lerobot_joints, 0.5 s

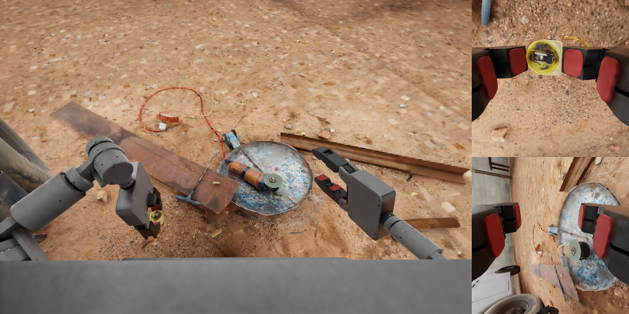R joints 73 -75 65 104 -22 -20 -67, 602 -311 267, 86 28 -42, -36 -23 -90, 106. L joints -109 -81 136 -93 -22 100 36, 466 314 80, -2 -2 -100, -100 -7 3, 24. Torso joints 25. Base. Camera 139 0 951, 59 0 -80, 0 -100 0
{"right_j1.pos": 73.2, "right_j2.pos": -75.3, "right_j3.pos": 64.8, "right_j4.pos": 104.3, "right_j5.pos": -21.6, "right_j6.pos": -19.8, "right_j7.pos": -66.9, "right_grip.pos": 100, "left_j1.pos": -108.9, "left_j2.pos": -80.9, "left_j3.pos": 136.4, "left_j4.pos": -93.0, "left_j5.pos": -21.6, "left_j6.pos": 99.6, "left_j7.pos": 35.7, "left_grip.pos": 22, "t1.pos": 25.3, "forward.pos": 0.0, "left.pos": 0.0, "turn_left.pos": 0.0}

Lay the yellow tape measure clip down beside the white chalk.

{"right_j1.pos": 74.8, "right_j2.pos": -73.5, "right_j3.pos": 65.2, "right_j4.pos": 103.5, "right_j5.pos": -30.8, "right_j6.pos": -9.4, "right_j7.pos": -57.2, "right_grip.pos": 100, "left_j1.pos": -108.9, "left_j2.pos": -80.9, "left_j3.pos": 136.4, "left_j4.pos": -93.0, "left_j5.pos": -21.6, "left_j6.pos": 99.6, "left_j7.pos": 35.7, "left_grip.pos": 13, "t1.pos": 25.3, "forward.pos": 0.0, "left.pos": 0.0, "turn_left.pos": 0.0}
